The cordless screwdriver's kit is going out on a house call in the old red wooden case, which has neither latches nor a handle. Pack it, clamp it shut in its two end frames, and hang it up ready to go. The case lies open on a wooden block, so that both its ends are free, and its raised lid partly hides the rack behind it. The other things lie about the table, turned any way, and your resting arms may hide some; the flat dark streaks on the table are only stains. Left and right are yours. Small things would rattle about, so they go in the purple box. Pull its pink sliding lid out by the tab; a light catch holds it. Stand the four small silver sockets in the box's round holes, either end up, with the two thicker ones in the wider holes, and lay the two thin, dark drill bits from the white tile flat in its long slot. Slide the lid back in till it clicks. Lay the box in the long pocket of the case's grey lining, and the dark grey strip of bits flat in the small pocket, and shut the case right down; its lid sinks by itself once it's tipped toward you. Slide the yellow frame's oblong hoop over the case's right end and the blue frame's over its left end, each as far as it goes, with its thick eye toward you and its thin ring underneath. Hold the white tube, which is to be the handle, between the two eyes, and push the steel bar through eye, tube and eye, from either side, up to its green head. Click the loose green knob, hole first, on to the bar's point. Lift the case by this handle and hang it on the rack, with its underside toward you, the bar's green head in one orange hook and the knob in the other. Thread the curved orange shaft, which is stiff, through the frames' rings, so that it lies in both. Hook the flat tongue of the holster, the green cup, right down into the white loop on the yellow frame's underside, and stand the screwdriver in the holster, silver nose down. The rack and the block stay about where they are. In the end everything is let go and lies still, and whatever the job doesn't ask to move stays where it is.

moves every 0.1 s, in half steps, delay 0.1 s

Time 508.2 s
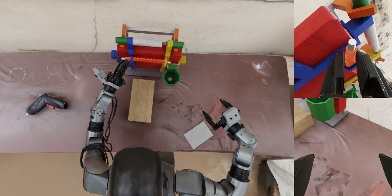C580 R568674273455548575584495554081e574656195 L481657314548475584544424453014e447680232

L506510502
L504506500
L504504500
L504502500
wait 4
L502504500
L502506500
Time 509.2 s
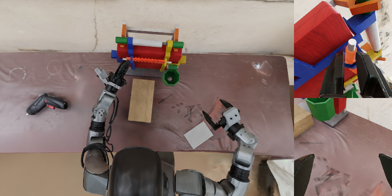C580 R568674273455548575584495554081e574656195 L482659314548475584543423452014e448681232

L502506500
L502506500
L502504500498500500514
L500502500498500500510
L500504500498500500507
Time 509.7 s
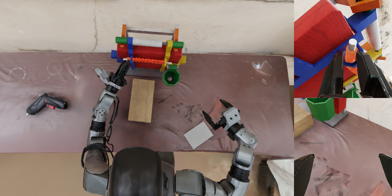C580 R568674273455548575584495554081e574656195 L483659314548475584542423452019e448681232

hold
hold
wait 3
L491506486498502498500
L481510475496504496500
L470510464496506496500
